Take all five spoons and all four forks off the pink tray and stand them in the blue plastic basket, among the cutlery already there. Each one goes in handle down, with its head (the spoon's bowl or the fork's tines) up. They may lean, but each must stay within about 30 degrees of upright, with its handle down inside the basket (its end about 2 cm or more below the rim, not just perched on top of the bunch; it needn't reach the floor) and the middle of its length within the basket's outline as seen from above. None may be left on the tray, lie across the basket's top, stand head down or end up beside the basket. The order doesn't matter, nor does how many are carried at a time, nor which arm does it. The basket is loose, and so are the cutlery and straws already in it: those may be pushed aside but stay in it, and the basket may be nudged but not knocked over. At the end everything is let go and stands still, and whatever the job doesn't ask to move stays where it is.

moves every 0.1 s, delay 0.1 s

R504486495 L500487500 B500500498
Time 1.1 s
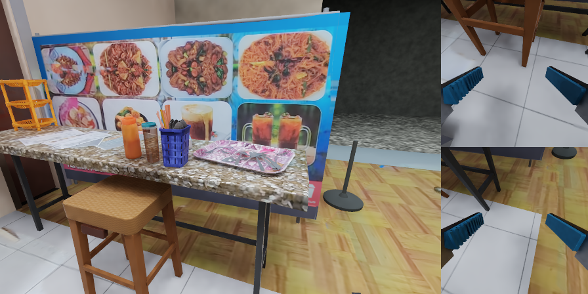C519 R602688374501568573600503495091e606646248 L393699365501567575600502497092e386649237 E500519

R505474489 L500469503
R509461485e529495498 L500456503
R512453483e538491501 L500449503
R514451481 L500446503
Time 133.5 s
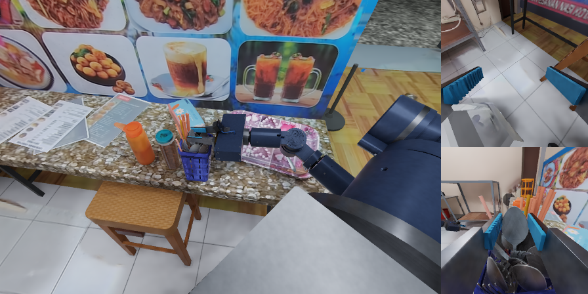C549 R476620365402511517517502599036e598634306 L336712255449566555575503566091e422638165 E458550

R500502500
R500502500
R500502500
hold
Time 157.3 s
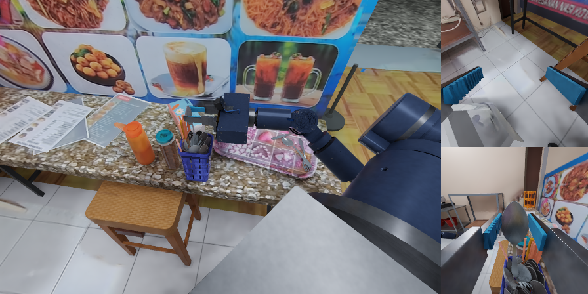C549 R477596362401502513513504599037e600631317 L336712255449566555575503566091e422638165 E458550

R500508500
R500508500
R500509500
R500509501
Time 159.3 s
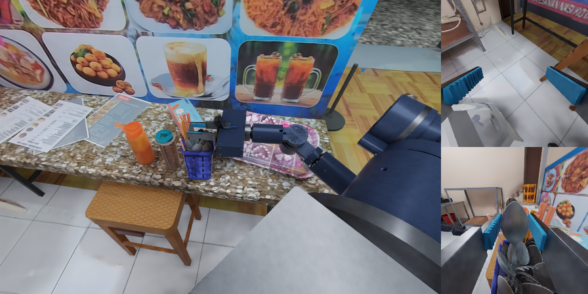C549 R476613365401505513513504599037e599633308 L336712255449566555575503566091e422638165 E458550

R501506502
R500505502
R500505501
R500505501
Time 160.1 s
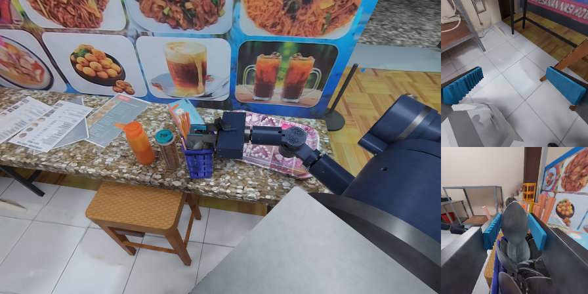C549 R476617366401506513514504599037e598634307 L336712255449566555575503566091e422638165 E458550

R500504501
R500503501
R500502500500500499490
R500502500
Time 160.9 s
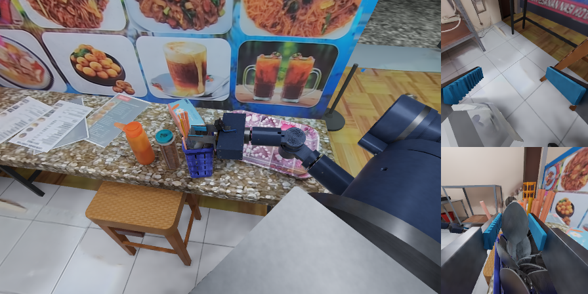C549 R476619366401506514514504599037e597634307 L336712255449566555575503566091e422638165 E458550

R500503500
R500503501
R500503501
R500502500
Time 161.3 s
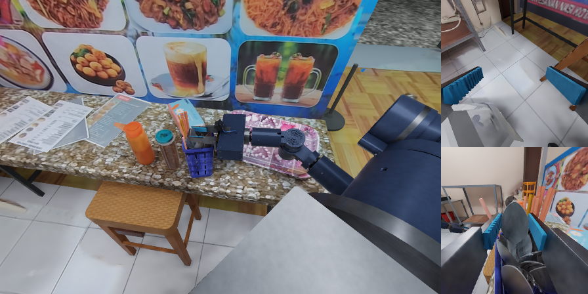C549 R476620366401506514514504599037e597634306 L336712255449566555575503566091e422638165 E458550

hold
hold
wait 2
R500500501501500499514
R500501500501500499514
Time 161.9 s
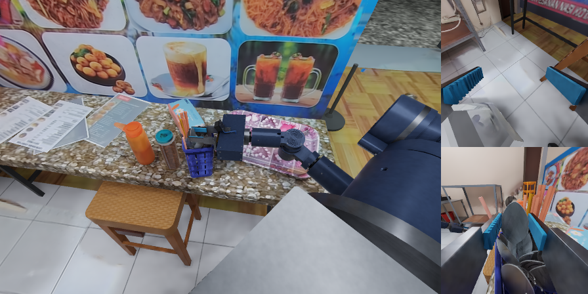C549 R476620367401507514514504599039e597634306 L336712255449566555575503566091e422638165 E458550

R501501500500500500510
hold
hold
hold
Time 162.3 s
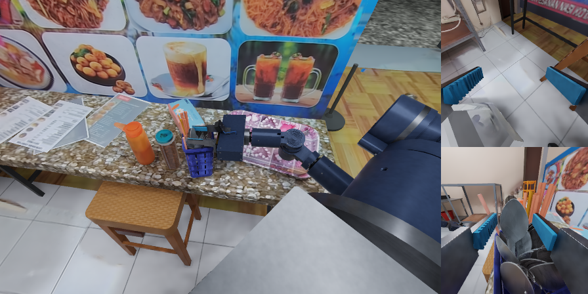C549 R476621367401507514514503599051e598634306 L336712255449566555575503566091e422638165 E458550

R503496500
R506492500
R509487500500500499500
R512484499500500498500
R518481503500499492500
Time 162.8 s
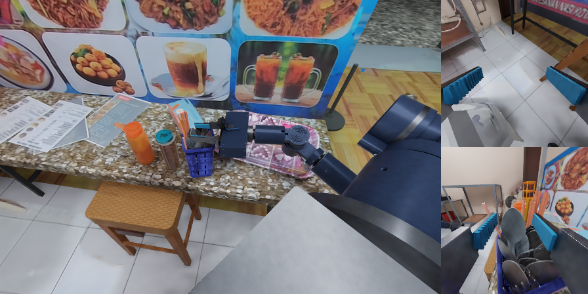C549 R479617367401508514514504599051e601632310 L336712255449566555575503566091e422638165 E458550

R522479507499500486500
R522481510500500484500
R520484510500500484500
R519485510500500484500
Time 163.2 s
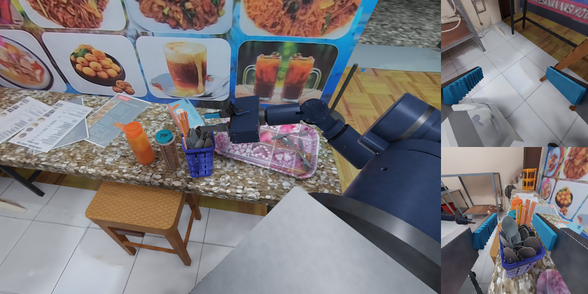C549 R488609369404527513514506599051e611623326 L336712255449566555575503566091e422638165 E458550

R520485510500499484500
R517485509500499486500
R515486508500500488500
R510491506500500491500
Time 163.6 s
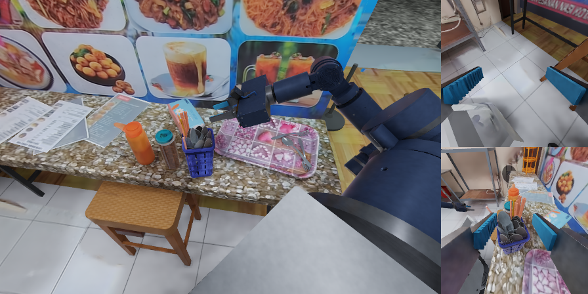C549 R495603372412547511515503599051e614610345 L336712255449566555575503566091e422638165 E458550

R506494504500500494500
R503497502
R501499501
hold
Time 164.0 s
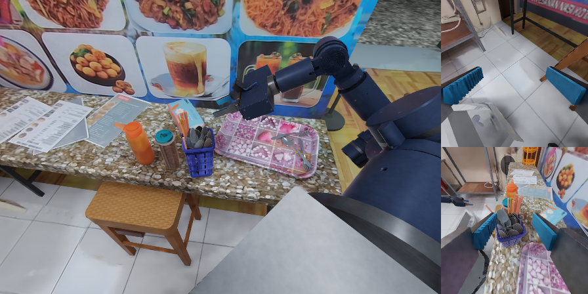C549 R497601374416553512515502599051e613604351 L336712255449566555575503566091e422638165 E458550

hold
R504509504498502498500e502499500
R514535517491507490500e505493502
R532567532483514480500e507486505
R555588542479522472500e510480507
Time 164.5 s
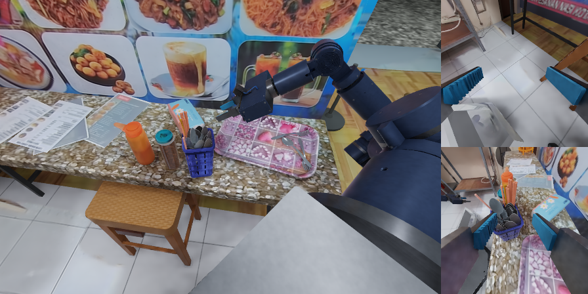C549 R501612378423563512523511597051e614602351 L336712255449566555575503566091e422638165 E458550

R580596544477528466500e511477507
R603592540478532464500e512476506
R615577531481534466500e512476504
R612557520485531469500e511479503
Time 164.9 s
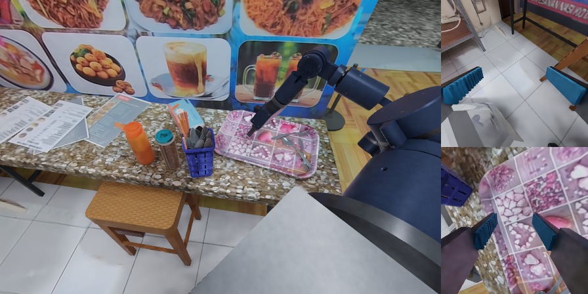C549 R537651396468594509569517571051e619593354 L336712255449566555575503566091e422638165 E458550

R594536511489525475500e507483502
R559517505494516485500e505490501
R523505501498506494500e503496499
R504501500
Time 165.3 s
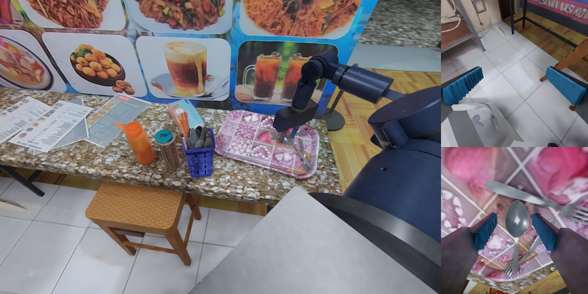C549 R570665401499600500590501544051e622587355 L336712255449566555575503566091e422638165 E458550

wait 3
R500500501
R500501501501501501500
R499501501
R499501501
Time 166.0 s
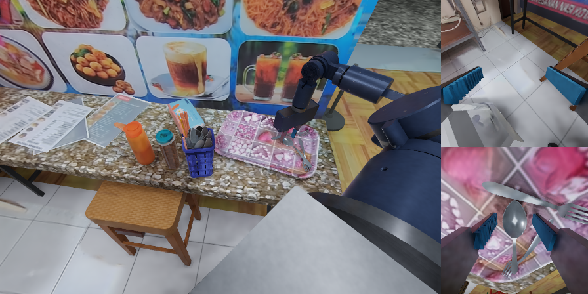C549 R570665401499600501590500544051e622587355 L336712255449566555575503566091e422638165 E458550

R499501502
R499502502
R499502502
R499502502
